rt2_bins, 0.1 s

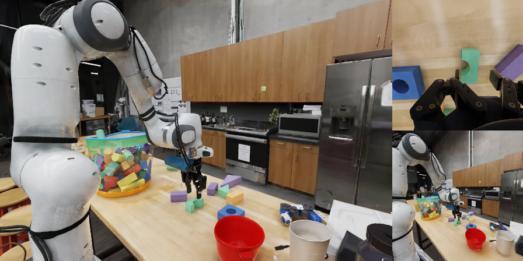R 458 -67 62, 1 0 -100, 30 95 0, 60. Camera -175 -472 459, 84 51 -16, 51 -86 -3

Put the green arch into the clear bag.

0 128 128 124 128 128 128 81
